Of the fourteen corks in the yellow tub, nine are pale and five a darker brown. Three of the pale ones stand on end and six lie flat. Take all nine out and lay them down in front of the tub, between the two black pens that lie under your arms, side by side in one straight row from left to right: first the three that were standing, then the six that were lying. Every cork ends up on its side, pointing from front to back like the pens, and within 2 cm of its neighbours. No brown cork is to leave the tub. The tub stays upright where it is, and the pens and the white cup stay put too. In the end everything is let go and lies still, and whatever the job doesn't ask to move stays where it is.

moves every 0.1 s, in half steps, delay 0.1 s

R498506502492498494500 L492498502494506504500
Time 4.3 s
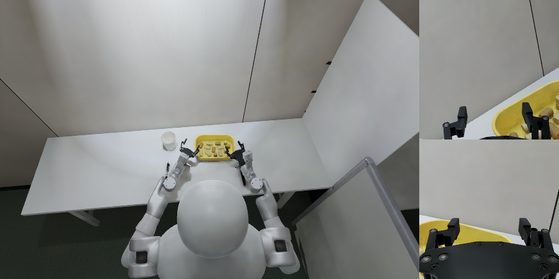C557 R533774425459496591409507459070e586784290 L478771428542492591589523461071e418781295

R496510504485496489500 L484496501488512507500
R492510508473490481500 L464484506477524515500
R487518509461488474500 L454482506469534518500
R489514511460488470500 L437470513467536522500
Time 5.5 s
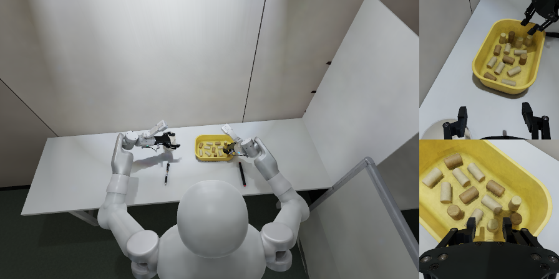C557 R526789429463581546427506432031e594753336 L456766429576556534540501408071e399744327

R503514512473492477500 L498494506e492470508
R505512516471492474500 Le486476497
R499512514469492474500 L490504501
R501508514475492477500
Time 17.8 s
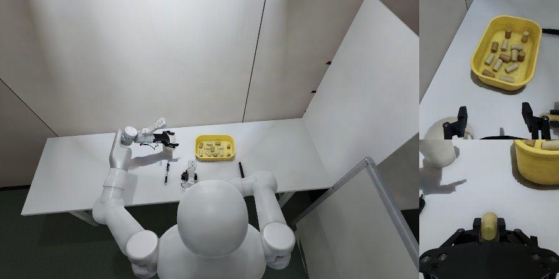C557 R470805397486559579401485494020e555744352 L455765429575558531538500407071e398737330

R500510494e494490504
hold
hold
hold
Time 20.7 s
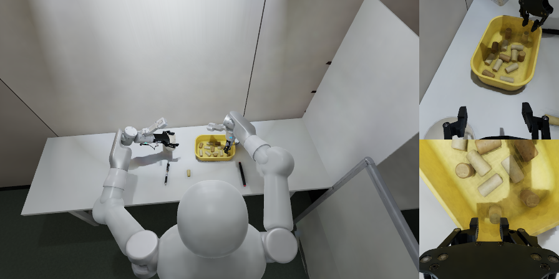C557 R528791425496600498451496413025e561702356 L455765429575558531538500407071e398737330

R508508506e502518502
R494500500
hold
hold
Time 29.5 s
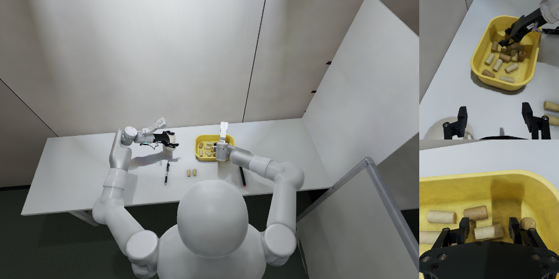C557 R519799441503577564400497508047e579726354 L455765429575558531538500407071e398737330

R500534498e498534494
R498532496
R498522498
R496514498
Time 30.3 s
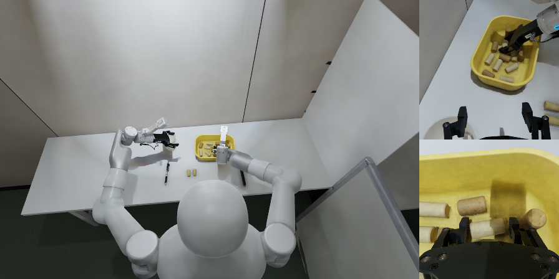C557 R519806441502576565400497507043e579731353 L455765429575558531538500407071e398737330

R498502498500500500461
R498502498500500500461
R498502498500500500461
hold
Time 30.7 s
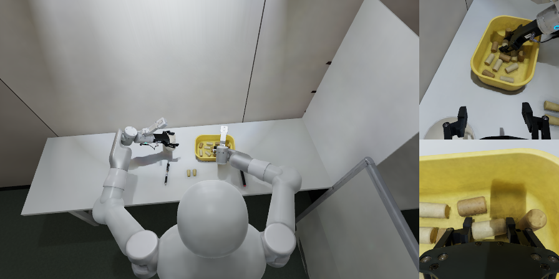C557 R519806441503576565400497507040e579731353 L455765429575558531538500407071e398737330

hold
R496480494500494500490
R493456490500490500490
R485430475502470500490
R476418459502450500490
R475428449502438500490
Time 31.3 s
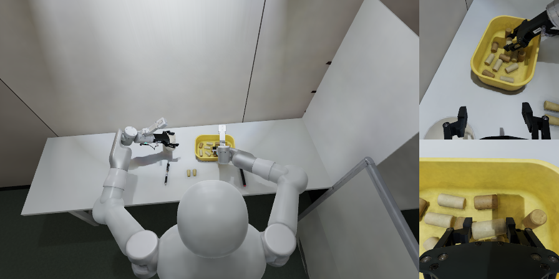C557 R515798436492577564401497490040e585727352 L455765429575558531538500407071e398737330

R471442444502434500490e568468470
R473460440500434498490e556480471
R471466440500436500490
R473476446502440500490
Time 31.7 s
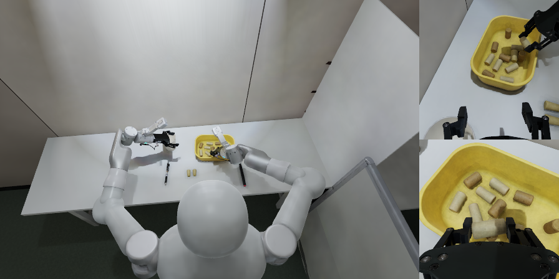C557 R508788423462577552417497444040e597720347 L455765429575558531538500407071e398737330

R477486451502444500490
R479498449500446498490
R479504451500446498490
R477522451500442498490
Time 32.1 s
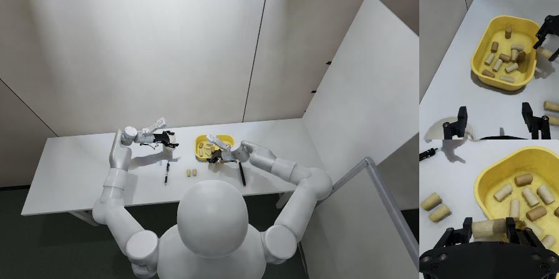C557 R501786411444576532449498414040e600716345 L455765429575558531538500407071e398737330

R473538446502438498490
R479564453500446498490e471524518
R482582463500456498490e465540520
R489574477498476500490
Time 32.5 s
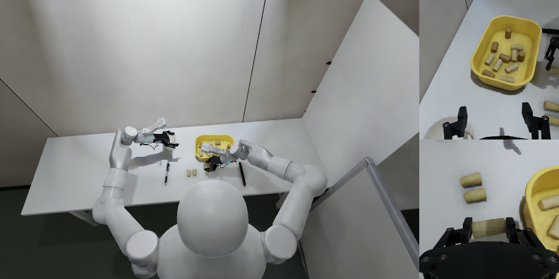C557 R496796400436577507488499401040e596717348 L455765429575558531538500407071e398737330

R497556490498490500490
R502536500
R502526500
R502512502502500500514
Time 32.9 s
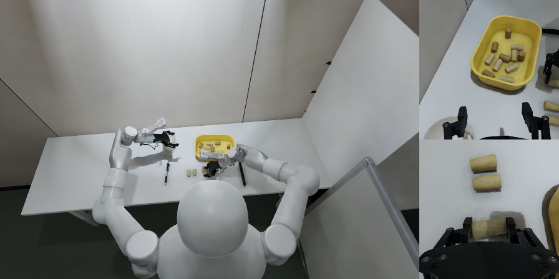C557 R494806398436577501496498400040e592722349 L455765429575558531538500407071e398737330

R502506504502500498505
hold
hold
R502498504
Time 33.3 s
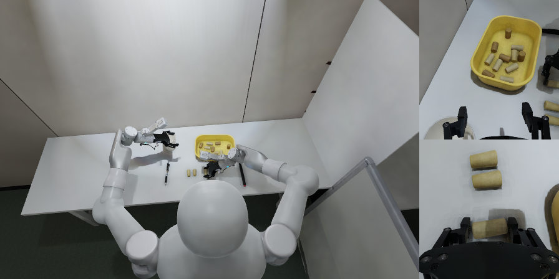C557 R494807398436577501496498400045e592723350 L455765429575558531538500407071e398737330

R502498502
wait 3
R502474502
R504448504
R515414525508502496505
R528396542513504491505
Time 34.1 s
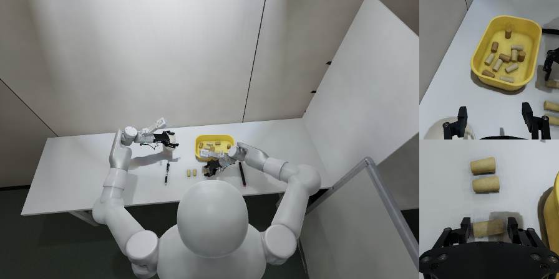C557 R496801399437578502496499400045e593719349 L455765429575558531538500407071e398737330

R550410575517500477500
R569436598520496465500
R572474604512492457500e437462525
R569500598502490454500e404482535
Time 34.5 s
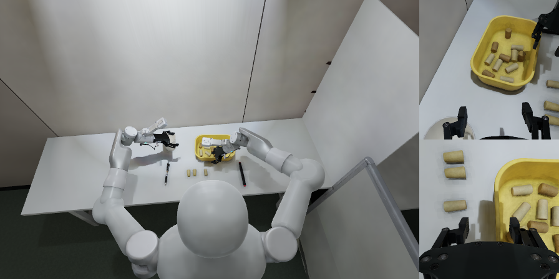C557 R507786414454588510499511401048e589708350 L455765429575558531538500407071e398737330

R550526577494492462500
R543538562492492470500
R528552538493496482500
R515558521497498490500
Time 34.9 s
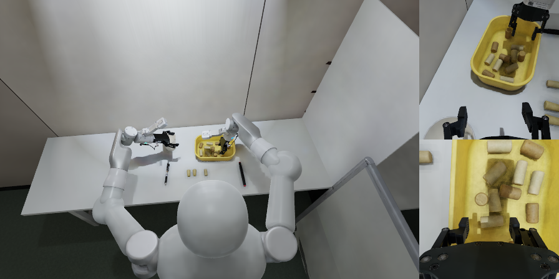C557 R517791428477597504509506401048e570709356 L455765429575558531538500407071e398737330

R508538504
R500514498
hold
hold
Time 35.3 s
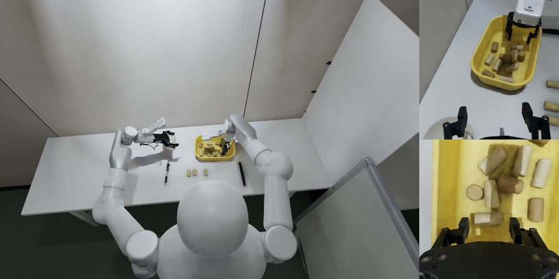C557 R519797430480598503510505401048e564714357 L455765429575558531538500407071e398737330

R500510500
R500520500498498500500
R498532500
R498536498
R500534498
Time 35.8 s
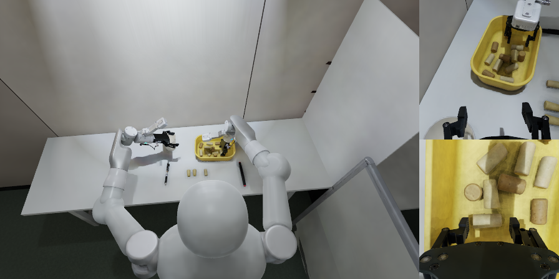C557 R519801430480598502511504401048e563716357 L455765429575558531538500407071e398737330

R500528498500500498500
R498522498
R498516498
R500510500
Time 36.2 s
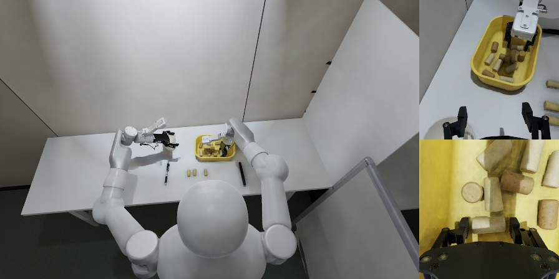C557 R519806430481598502511504401048e561719357 L455765429575558531538500407071e398737330

R498506500
R498504500500498500460
R498504498500498500460
R498504498500500500462
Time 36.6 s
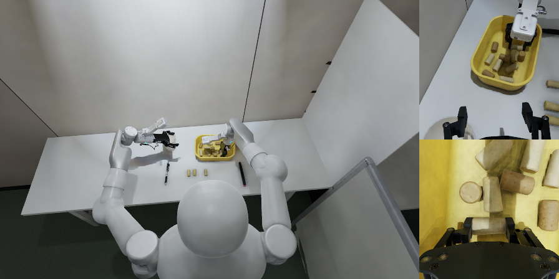C557 R519807430481598502511505401038e561720357 L455765429575558531538500407071e398737330

R498502498500500500462
R498502498500500500462
R500502498
R500504498
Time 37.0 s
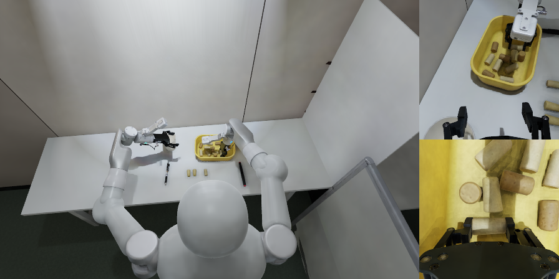C557 R519807430481598503511505401038e561719357 L455765429575558531538500407071e398737330

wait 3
R500478498
R500452498
R496424498508502502490
R494412496516504505490
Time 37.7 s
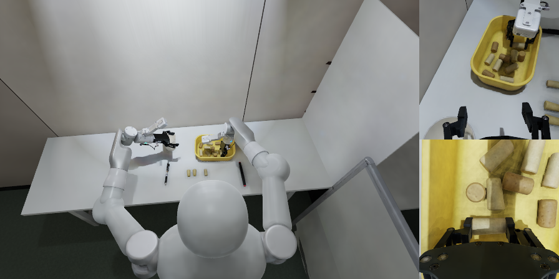C557 R519802429481598503511505401038e564716357 L455765429575558531538500407071e398737330

R491424485522504505490
R483440479526506507490
R478458465530506508490
R476466459534506508490
